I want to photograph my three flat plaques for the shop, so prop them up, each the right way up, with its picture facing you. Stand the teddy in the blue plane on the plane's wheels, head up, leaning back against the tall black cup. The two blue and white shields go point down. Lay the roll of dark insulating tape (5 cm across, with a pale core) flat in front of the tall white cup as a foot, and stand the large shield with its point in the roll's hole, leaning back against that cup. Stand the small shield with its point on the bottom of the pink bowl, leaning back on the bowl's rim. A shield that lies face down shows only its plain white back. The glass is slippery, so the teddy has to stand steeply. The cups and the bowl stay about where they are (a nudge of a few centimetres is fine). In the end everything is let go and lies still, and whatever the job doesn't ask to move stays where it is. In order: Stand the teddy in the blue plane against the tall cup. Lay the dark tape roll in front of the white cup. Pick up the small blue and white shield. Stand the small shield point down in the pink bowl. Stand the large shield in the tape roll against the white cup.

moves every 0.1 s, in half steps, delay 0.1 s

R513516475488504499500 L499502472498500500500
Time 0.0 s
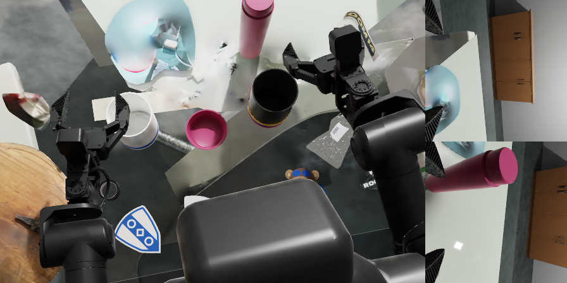C578 R548763363476556580595496531095e588726233 L435768338499527596600501501095e448725191

R526530453478508497500 L501506444494498499500
R530528449476508497500 L500510432492498499500e467470440
R525530447476508497500e507498495 L500516434492498499500e454466444
R519532444476510497500e505498495 L504522434492500501500
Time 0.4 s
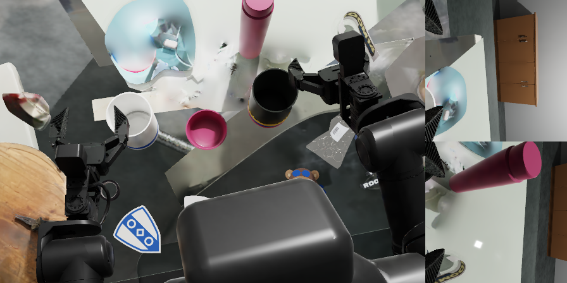C578 R553770352481569570596499526095e587726232 L435769327497530595600500503095e446721183

R521534442476508497500 L508524434492498499500
R515534441476508497500 L504524438492498499500e475470459
R511534441476508497500 L499526443492498499500e468470466
R505534440476508499500 L503528446492500499500
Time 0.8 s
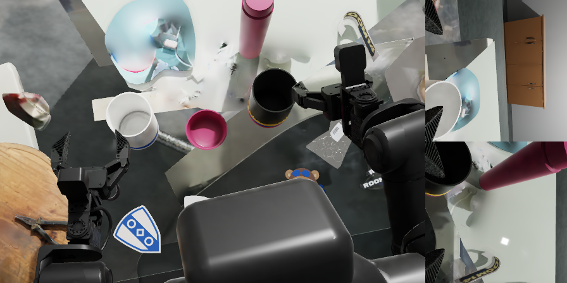C578 R556778339487582556598501521095e586726231 L435774315496535593600500505095e442716175

R506516468488506499500e498500500 L504518466
R502518468486506498500e495502505 L502518468496498500500
R512536451476508495500 L499524462494498499500e484482482
R504534450476510499500 L499532456492498499500e480480481
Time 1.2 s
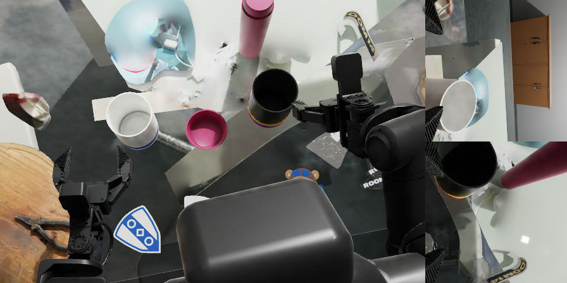C578 R557784329491589545599502517095e584727232 L435778308495539592600499506095e440713171

R506536452474510499500 L503532456492498501500
R513542445470510494500 L504536454490498499500
R511532461476508495500 L502528464492498499500
R503534462474508497500 L500530468492498499494
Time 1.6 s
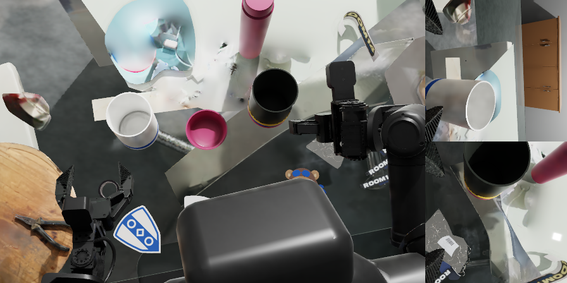C578 R557791318495596528600502509095e584727236 L436784300494544590600500507095e439710168

R500540452466510496500 L500534464490496499494e493490491
R494544447462512497500e507498539 L501540460488496499490e493490491
R488542452462512497500 L503540462490498499493
R499540458477506493500 L500540466490496499491
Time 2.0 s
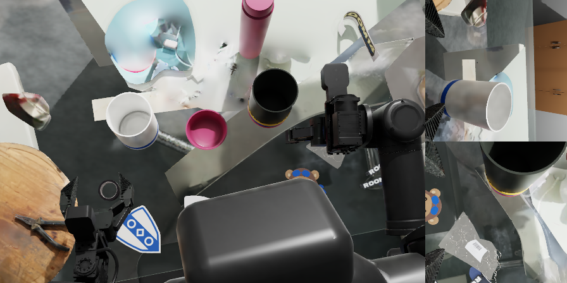C578 R554799308497600503600504499095e586726241 L436791293492549587600500509086e438708167

R511538461493498493500e553482496 L502538470488496499493
R495534461e541486481 L503534474488496499491
R505534462 L501530478490496497493
R496532465 L502530480490496497491e492500503
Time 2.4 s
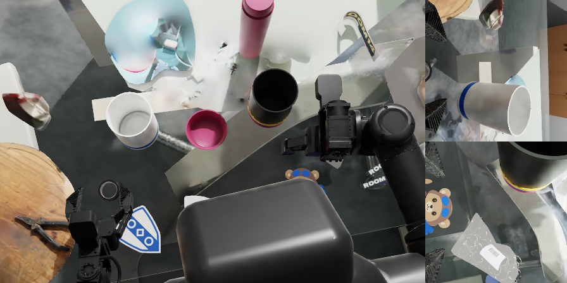C578 R555806302500600500600500499095e595723241 L435797288491556583599499512077e439708166

R492528469 L502530482488496499493e489500505
R489526472e512496487 L502528486490498499493
R489524474e513494490 L501522492492498499500
R497524477 L499524490490496499500
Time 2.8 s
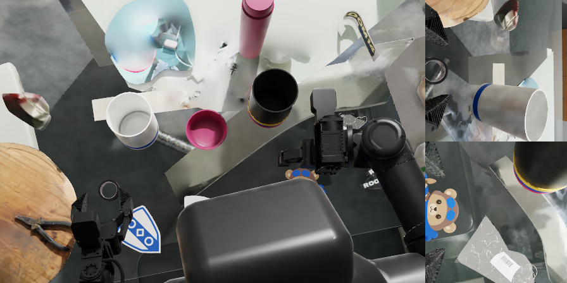C578 R554811297499600500600501499095e596723238 L435803284489562578599500514069e438708167

R494522481 L501518492490496499500
R496514487 L502508498494498499500
R495510489 L504506502496498498500
R495512491 L502510500494498497500
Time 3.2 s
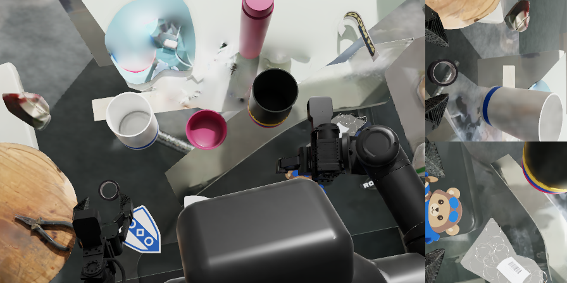C578 R553814295500600500600500499095e596723237 L435807283488566574599500516068e438709167

R493514489 L502510500494498499500
R493514489 L500508500494496499500
R493514489 L502508500494496499500
R493512489 L502506502e489504509
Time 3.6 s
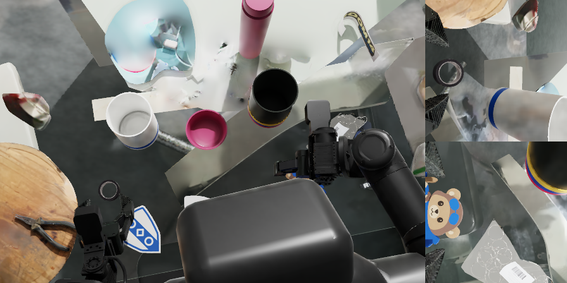C578 R552817293500600500600500499095e596723237 L435809282487570570598501518068e438710168

R495506491 L501502504e489502507
R499502496
hold
hold
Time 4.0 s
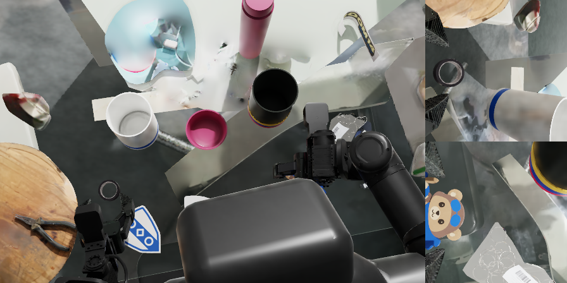C578 R552818292500600500600500499095e596723236 L435809282487570570598500518068e437710169

R500504498 L502506502
R502508498 L501512506
R502508498 L501510504
R502506500 L503508506
R504508502 L503510506
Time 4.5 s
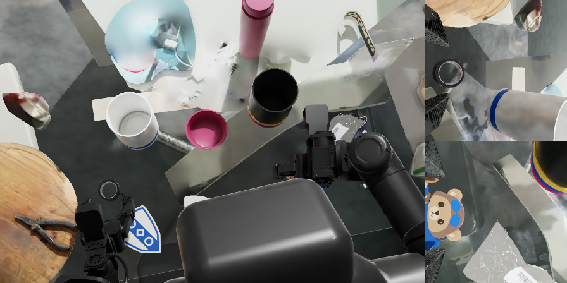C578 R552819292500600499600500499095e596723236 L435811283487570570598501518068e438711170

R504506502 L503508506
R504506502500498498500 L503508506
R502506502 L503512508
R502504502 L503508506
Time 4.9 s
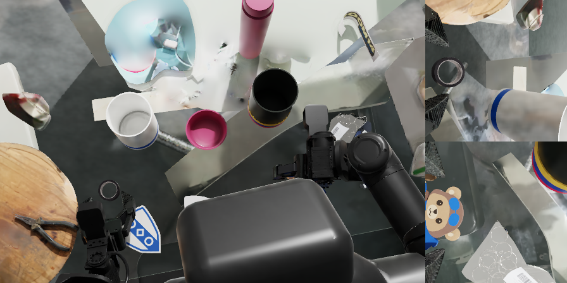C578 R552820292500600499600500500095e595723237 L436813284487570570598501518068e438712172

R502506502 L501508506
R504508502 L501510506e493506511
R502506502 L501510506e491504511
R501506504 L499510506
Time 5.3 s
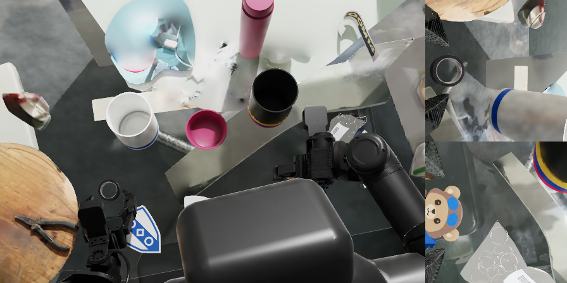C578 R552822292500600499600500500095e595723237 L436815285487570570598500518068e438714173

R501506504 L499510508
R502504502 L499508506
R502506502 L501508506
R502508502 L503510508
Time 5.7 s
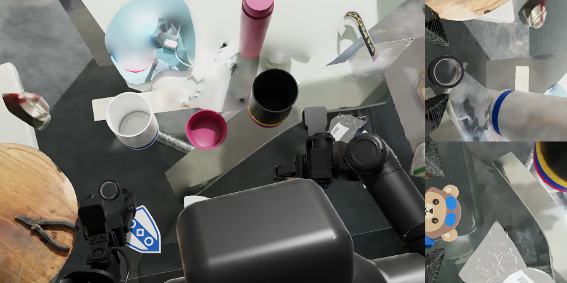C578 R552823292500600499600500500095e595723237 L435817286487570570598501518068e437715175

R502506502 L503508506
R501506504 L503502504
R501508504
R502508502
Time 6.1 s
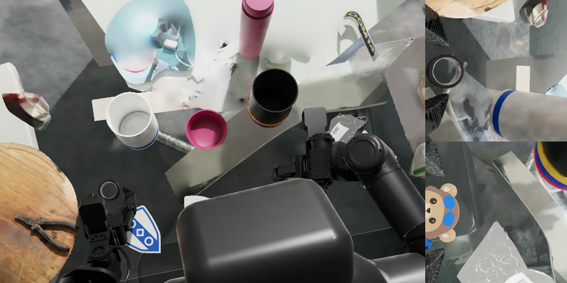C578 R552825292500600499600500500095e595724238 L435818287487570570598501518068e437715176

R502508502
R502508502 Le490500503
R500506502 Le490498503
R500506502
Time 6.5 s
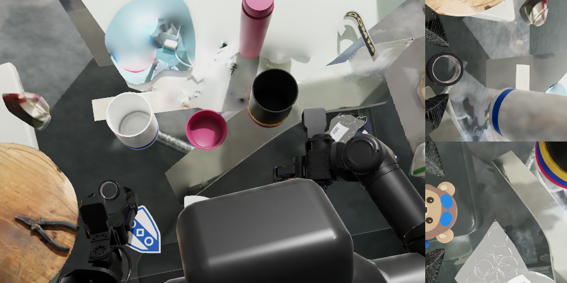C578 R552826292500600499600500500095e595724238 L436818287487570570598500518068e437715176

R502506502
R500500500 L500500500
R500500500
hold
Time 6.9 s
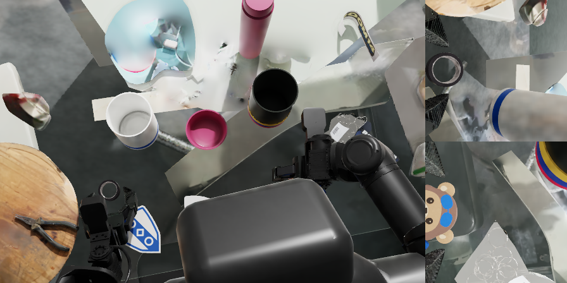C578 R552826292500600499600500500095e595724238 L436818287487570570598500518068e437715176

R498498502
R500494502500500500495 L500500500500500500488
R500490502500500500495 L500500500500500500488
R500488502500500500487 L500500500500500500472
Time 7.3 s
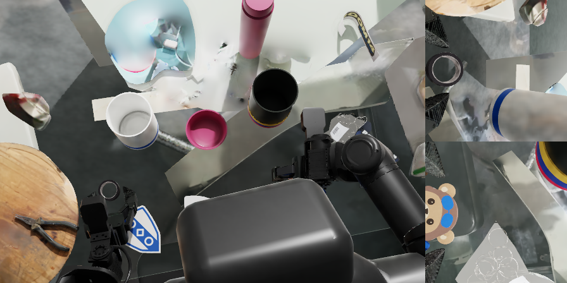C578 R552825292500600499600500500092e595724238 L436818287487570570598500518060e436715176

R500492500500500500489 L500500500500500500478
R500496500500500502482 L500500500500500500485
R500498500500500500486 L500500500500500500489
R502494500500500500485 L500494500500500500489
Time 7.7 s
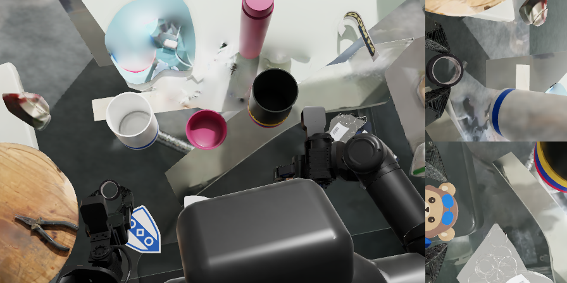C578 R552824292500600499600500500084e595724238 L436818287487570570598500518049e436715176

R502490500500500500485 L500490500500500500489
R502468500500500500483 L500468500
R504446500 L498452498
R501462504 L500464500
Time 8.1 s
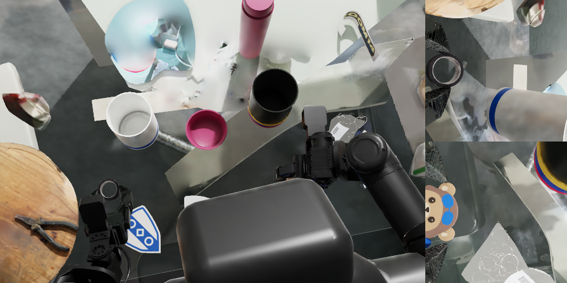C578 R552818291500600499600500500084e595723237 L436813287487570570598500518049e435714175

R503490504 L500488498
hold
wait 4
R494478515514498500490 L511492507
R484456528528496501490 L522486515
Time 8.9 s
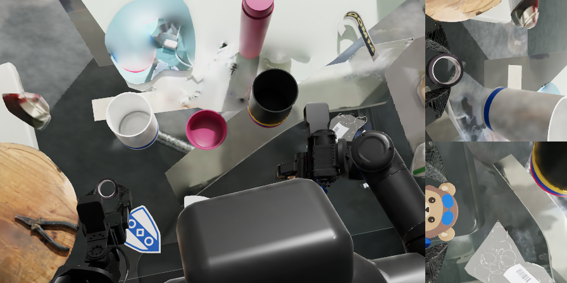C578 R552815294500600503600500501084e597723234 L436811287487571570598501518049e435713174

R476450529532494504490 L532486520
R481456526530494502490 L534488522
R479460522530494502490 L532492520
R475464521530494502490 L532494522
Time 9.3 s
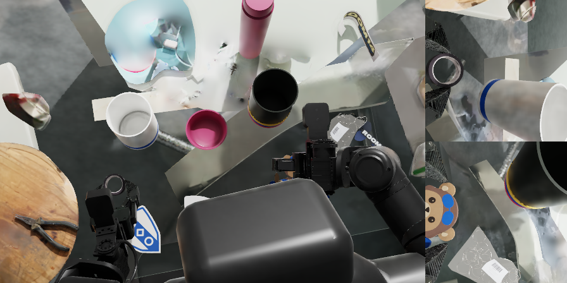C578 R548805302499596527600500504084e600720227 L442809290487571570598501518049e436714175

R478468517530494502490 L530498520
R478470517530494504490 L528500520
R480474514528494501490 L524502517
R480476514528494501490 L524504517
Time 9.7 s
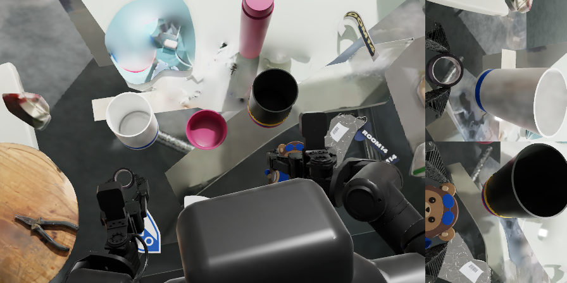C578 R545799308497587549600499508084e604717222 L447809293487570570598500518049e439716177

R478480513528494503490 L522504517
R480484514528494501490 L520504517
R482486512528494501490 L518506514e496510518
R483490510528494501490 L518506514e492510519
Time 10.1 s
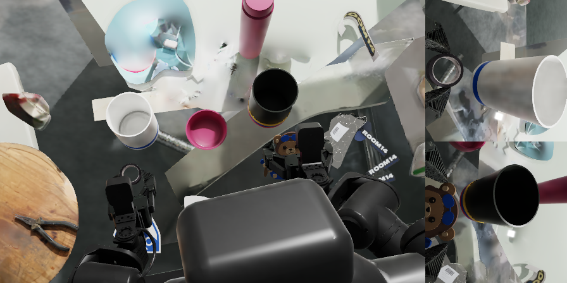C578 R541794313493574567599499511084e606715218 L451810296487570570598500519049e440718179

R485494510528494501490 L516506514
R485496508528494501490 L514506516
R487496508530494502490 L512508516
R485500508528494501490 L512506516
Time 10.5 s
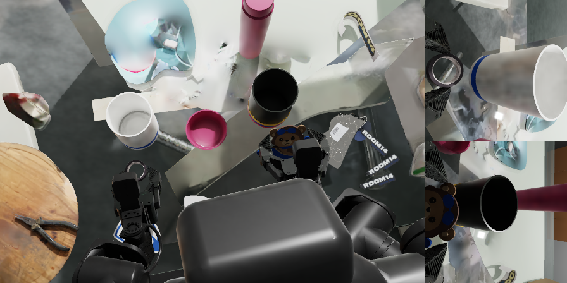C578 R539791318490556582599496515084e605715215 L453811298487571570598500518049e440720182

R487502508528494501490 L510506513
R488500513528496503490e469516492 L510506513e492508519
R493504507516498502490e474512495 L507504509e488504517
R493504507516498502490 L505504511
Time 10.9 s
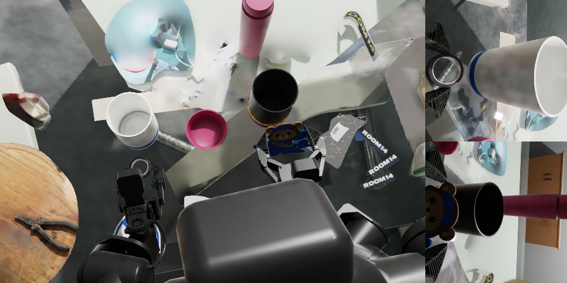C578 R537791319487541590598494517084e601717214 L455812300487570570598500518049e440721185

R492494515524496501490 L505506509498500500490
R493504507516498500490 L505504509
R491502511520498502490 L507504511
R490496515528496503490 L507506511
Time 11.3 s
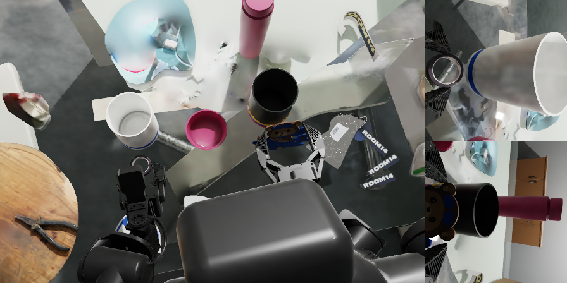C578 R537790322484525595598492518084e596720216 L455814301487571569598501518049e440722187

R493506509516496500490 L505504509e491502511
R493504505 L503500506e489500509
R494496503
R494498499
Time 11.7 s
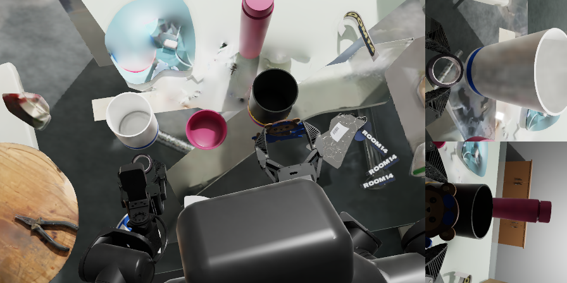C578 R537791323483519597598490519084e592722219 L456814302487571569598500518049e439722188

R494498499
R494496501
R496496501
hold
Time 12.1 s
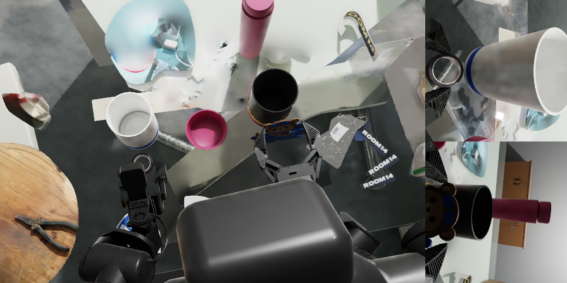C578 R536790323483519597598491519084e592722219 L456814302487571569598500518049e439722188

hold
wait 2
R500502504 L500504504
R501504510 L499508510
R501504508 L501504508
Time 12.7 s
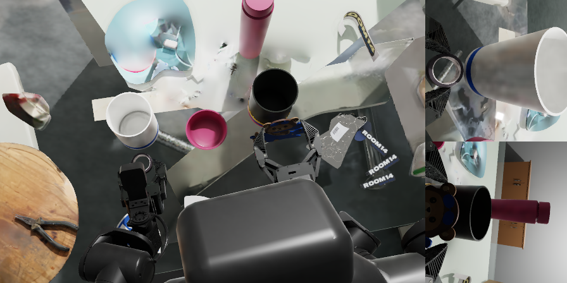C578 R536791324482519597598491520084e592722219 L455815303487571569598501518049e439723189

R501504508 L503504508
R501506510 L503508508
R503502508 L501506508
R503504508e504502519 L501508506e491502511
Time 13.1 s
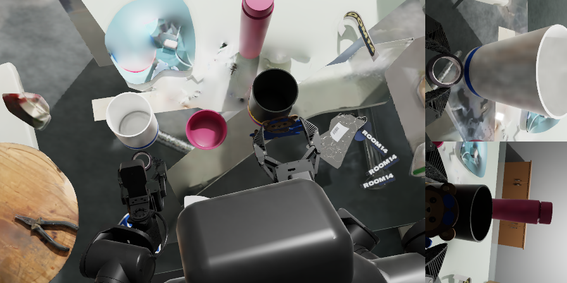C578 R536791325482519597598491520084e591723221 L455816304487571569598501518049e439724191

R503508508e503504523 L503512506e490502513
R501506508 L500510502
R501506504
R504510500
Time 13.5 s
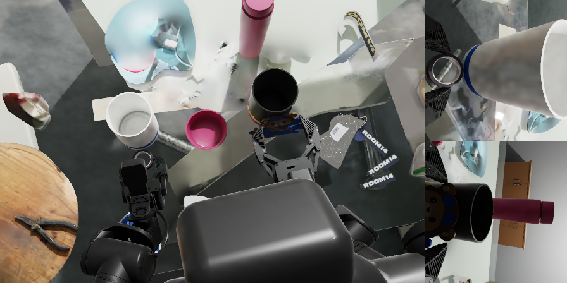C578 R536793326482519597598491519084e591724224 L456818305487571569598500518049e438724192

R502510500
R500510500
R500508500
R500508500
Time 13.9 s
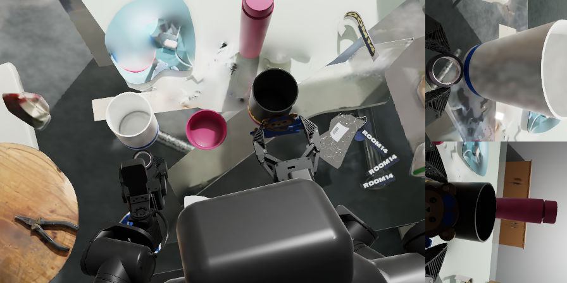C578 R536795326483519597598491519084e590724225 L456818305487571569598500518049e438724192

R500506500e502502514
R500506500e504502517 Le487498504
R500506500 Le487498504
R504506500
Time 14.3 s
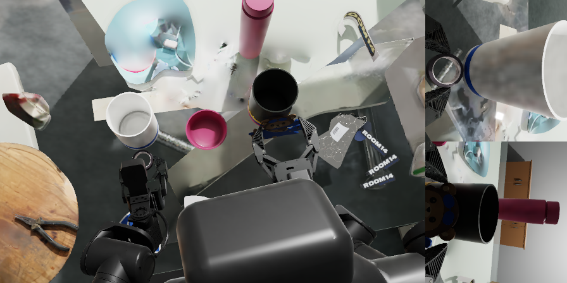C578 R535795326482518597598491520084e590725226 L455818305487571569598500518049e437724193

R504508500
R500500500
R500500500500500500490
hold
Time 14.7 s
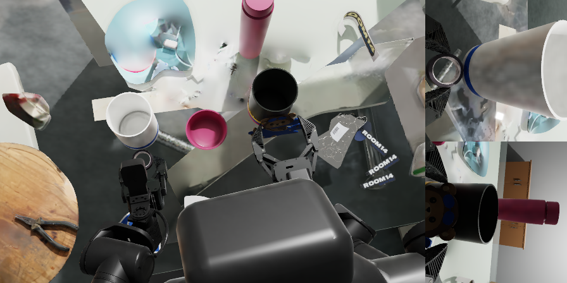C578 R535795327482518597598491519084e589725227 L455818305487571569598500518049e437724193

R502504498
hold
hold
hold
R502500498500500500514 L498500500500500500519
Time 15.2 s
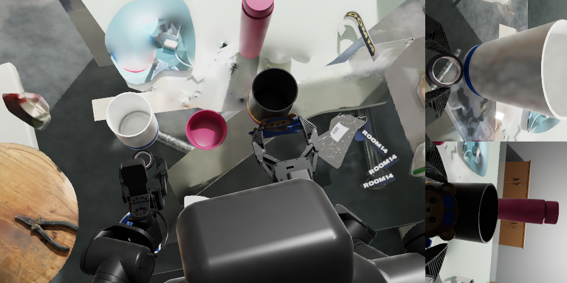C578 R535795327482518597598491519084e589725227 L456818305487571569598500518049e437724193

R502500498500500500511 L498500500500500500519
R500500496500500500509 L500498498500500500516
R503500494500500500505 L500496496500500500507
R504498484 L503488488
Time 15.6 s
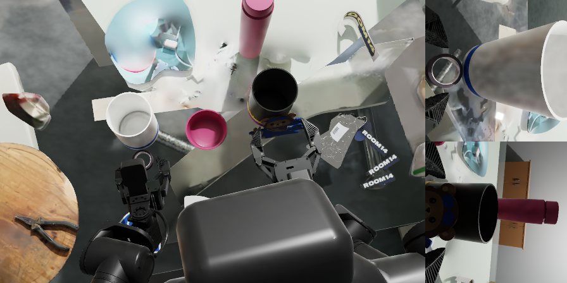C578 R535795326482518597598492519094e590725226 L455817305487571569598500518067e436723192

R505496476 L504484480
R503492456 L512470465
R501488442e525486475 L520458452
R500494454e520490482 L519470462
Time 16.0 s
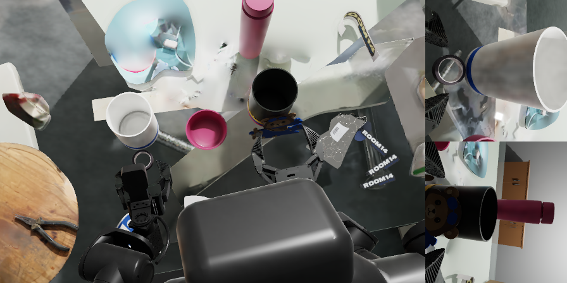C578 R536793319483517597598491519094e592723223 L457811299486571570598501519067e435721188

R491490459494488503500 L529480461494504499500
R484482454491482509500 L538478454488506501500
R482482447486474512500 L548480452484508498500
R476486449484468514500 L550484456484508498500
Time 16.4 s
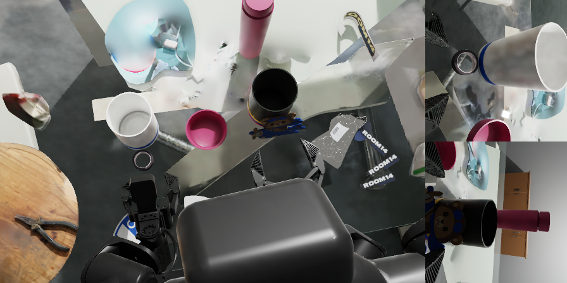C578 R532790310470522593595499531094e601719221 L464807291489576564599502515067e434719183

R479484457484468514500 L547490461482510500500
R479484461484468514500 L547496465482510500500
R478484465484468514500 L543496475484508500500
R480486467484468514500 L543500477484508498500
